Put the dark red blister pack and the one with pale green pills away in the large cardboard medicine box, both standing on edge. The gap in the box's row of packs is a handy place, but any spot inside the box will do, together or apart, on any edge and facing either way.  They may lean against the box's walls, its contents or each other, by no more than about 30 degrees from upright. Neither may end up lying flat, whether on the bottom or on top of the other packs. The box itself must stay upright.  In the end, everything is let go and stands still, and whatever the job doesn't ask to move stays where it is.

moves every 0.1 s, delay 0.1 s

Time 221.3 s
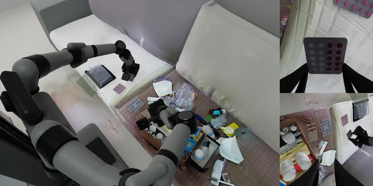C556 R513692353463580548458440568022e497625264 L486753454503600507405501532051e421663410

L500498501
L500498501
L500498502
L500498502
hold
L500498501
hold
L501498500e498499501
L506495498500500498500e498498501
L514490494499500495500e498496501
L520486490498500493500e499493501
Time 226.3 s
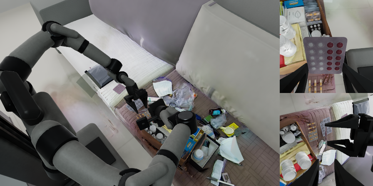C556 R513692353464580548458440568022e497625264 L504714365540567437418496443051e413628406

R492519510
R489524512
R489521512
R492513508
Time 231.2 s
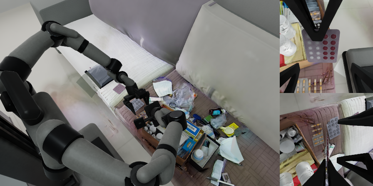C556 R514711357470586542457449574003e501631270 L503714365540567437418496443078e412628406

R566513441475510489500e500495505
R554506446478508491500e500496505
R533501465486505494500e500497504
R513499487495502498500e500498502
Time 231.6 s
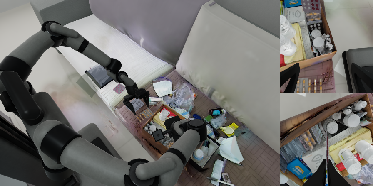C556 R538716335486598515463481591003e501630271 L503714365540567437418496443078e412628406

hold
R499500502
hold
hold
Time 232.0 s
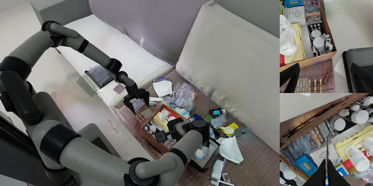C556 R540715334487598513464483592003e501629272 L503714365540567437418496443078e412628406

hold
R500502500
R500504500
R499508500
R498512500
R498516500
R496517501
R497516501
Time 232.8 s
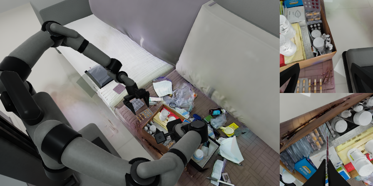C556 R539719334487598512464484592003e502631272 L503714365540567437418496443078e412628406

R497516501
R498514501500496498500
R498513501500492498500
R498510502501487498500
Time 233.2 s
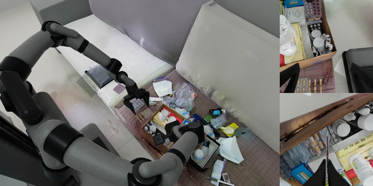C556 R538725334488599511461485591003e503633273 L503714365540567437418496443078e412628406

R498508502502483498500
R499506502503482498500
R497507502503481499500
R496510501502485499500
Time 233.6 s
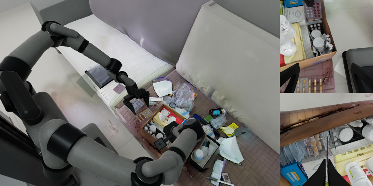C556 R538727334489599512441484579003e504636274 L503714365540567437418496443078e412628406

R496512502501489499500
R497514502500493500500
R498514502500497500500
R497515502
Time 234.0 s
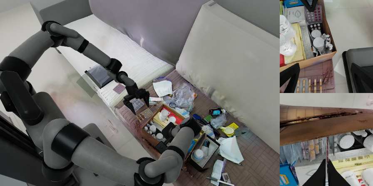C556 R537731335488599511430483570003e506640275 L503714365540567437418496443078e412628406

R499516501501499500500
R500517502
R498518502501499501500
R499517501502500501500
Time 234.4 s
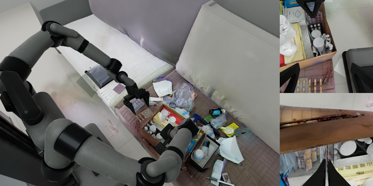C556 R535737336487598512429482568003e507643276 L503714365540567437418496443078e412628406

R500516500
R501511500501500501500
R500509500
R500509501
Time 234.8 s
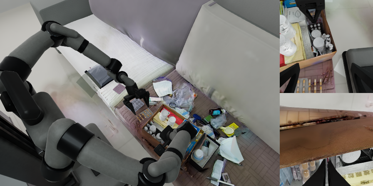C556 R535742336485598514430480568003e507646276 L503714365540567437418496443078e412628406

R500509501
R501507500
R501506500501500500500
R501506500
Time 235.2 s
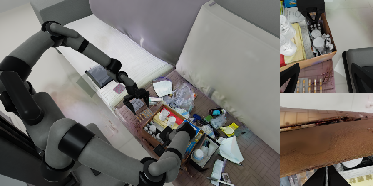C556 R535744336484598514429479568003e507648277 L503714365540567437418496443078e412628406

R501507500
R501506500
R501505500
R501505500
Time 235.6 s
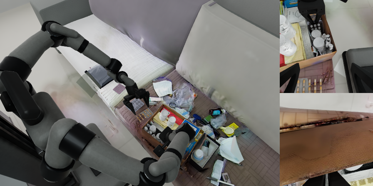C556 R534746336484598514429479568003e508649277 L503714365540567437418496443078e412628406

R501504500
R501503500
R501502499
R502502499
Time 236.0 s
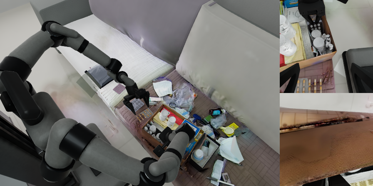C556 R534746337484598514429479568003e508649277 L503714365540567437418496443078e412628406

R502502499
R502502499
R502502499
R501502499
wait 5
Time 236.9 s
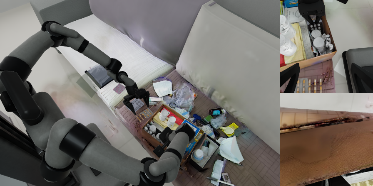C556 R534747337484598515429479568003e508649277 L503714365540567437418496443078e412628406

hold
hold
R501500500500500500514
R501500500500500500507
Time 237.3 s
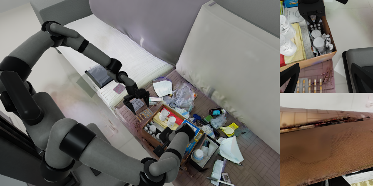C556 R534747337484598515429479568005e508649277 L503714365540567437418496443078e412628406

hold
hold
hold
hold
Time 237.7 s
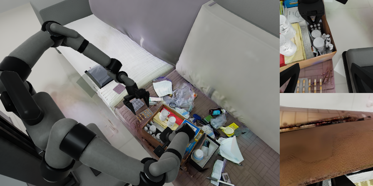C556 R535747337485598515429479568010e508649277 L503714365540567437418496443078e412628406

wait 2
R500497500
R501494499
R503482498
R503472497
R508457495
R509450494
R509446494
